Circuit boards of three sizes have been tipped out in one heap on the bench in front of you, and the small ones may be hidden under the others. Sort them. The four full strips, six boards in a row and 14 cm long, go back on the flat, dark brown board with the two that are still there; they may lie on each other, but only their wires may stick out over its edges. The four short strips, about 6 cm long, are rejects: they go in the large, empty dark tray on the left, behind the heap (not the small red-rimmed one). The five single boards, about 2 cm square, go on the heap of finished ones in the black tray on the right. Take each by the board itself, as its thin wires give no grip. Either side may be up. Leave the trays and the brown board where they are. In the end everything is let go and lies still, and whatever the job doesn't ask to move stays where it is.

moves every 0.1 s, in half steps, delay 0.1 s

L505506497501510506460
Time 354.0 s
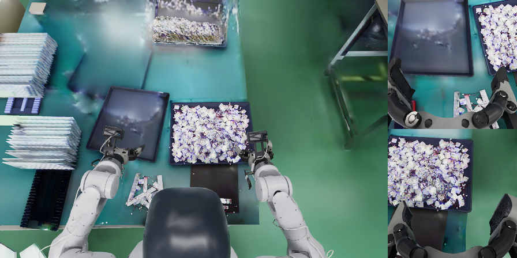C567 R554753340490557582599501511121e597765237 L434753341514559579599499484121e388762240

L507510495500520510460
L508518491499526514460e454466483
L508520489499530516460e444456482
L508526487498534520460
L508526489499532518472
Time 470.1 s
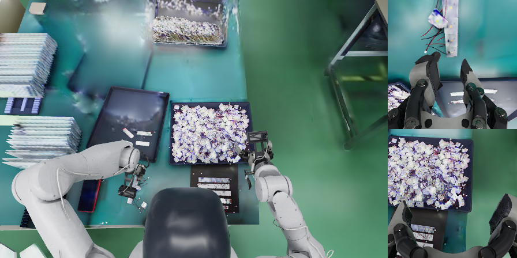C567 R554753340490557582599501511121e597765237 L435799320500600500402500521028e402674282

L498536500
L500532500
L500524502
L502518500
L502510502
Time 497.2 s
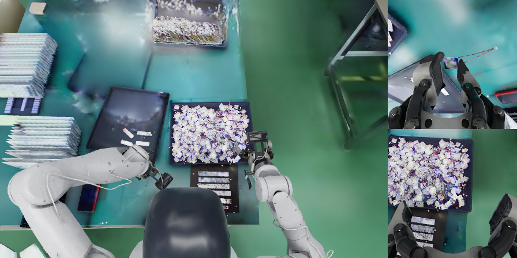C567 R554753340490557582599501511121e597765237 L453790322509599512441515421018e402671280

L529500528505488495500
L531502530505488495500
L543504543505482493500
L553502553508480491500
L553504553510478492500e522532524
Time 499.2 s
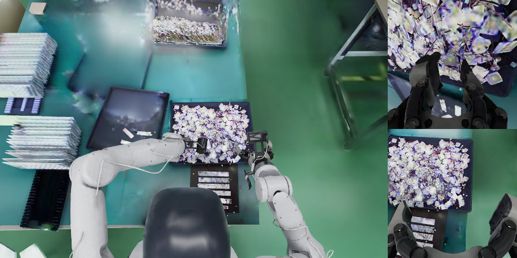C567 R554753340490557582599501511121e597765237 L486800355516591538489539409027e424693295

hold
L498480500
L500458500
L488424488
L475408469
L468398462502500498540e431442467
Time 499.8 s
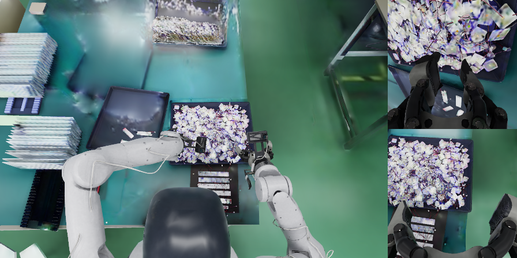C567 R554753340490557582599501511121e597765237 L484791352516592537489538408027e420688293

L470396462502500498540e430450463
L476406463500500498540
L478414467500500498540
L482438476502500500540
L488456486502500500535
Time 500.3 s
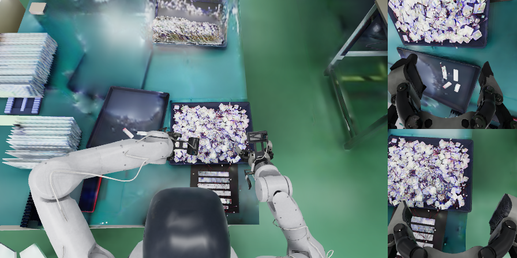C567 R554753340490557582599501511121e597765237 L476769342516592537490539408093e406675285

L496480491500500500519e483498491
L500490500502500500508e490506498
hold
hold
hold
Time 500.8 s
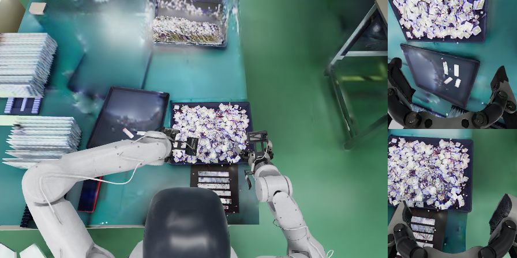C567 R554753340490557582599501511121e597765237 L476765341516591537489539409120e403674282

hold
hold
hold
hold
hold
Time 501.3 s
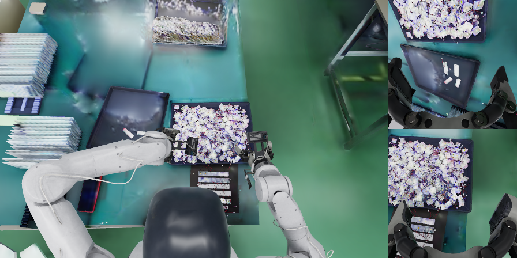C567 R554753340490557582599501511121e597765237 L476765341516591537489539409120e403674282

hold
hold
hold
hold
hold
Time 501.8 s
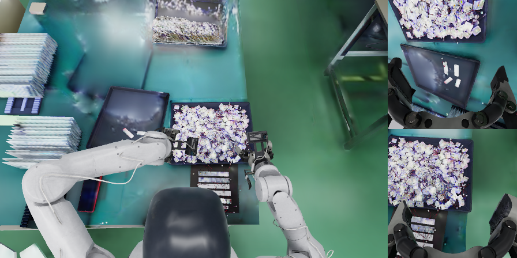C567 R554753340490557582599501511121e597765237 L476765341516591537489539409120e403674282

done
